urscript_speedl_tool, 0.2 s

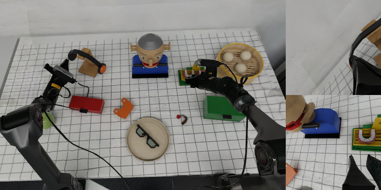R 193 715 421, -33 74 59, 94 32 13, 25. L -384 726 533, 17 4 98, 62 77 -13, 0. Camera 857, -3 90 44, 100 3 0

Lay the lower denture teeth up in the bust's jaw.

speedl(in_tool([0.040, 0.068, 0.100, -0.46, 0.48, -0.18]), a=5) # right
rq_move(188) # right
speedl(in_tool([0.001, -0.002, 0.000, 0.00, 0.00, 0.00]), a=5) # left
rq_move(255) # left
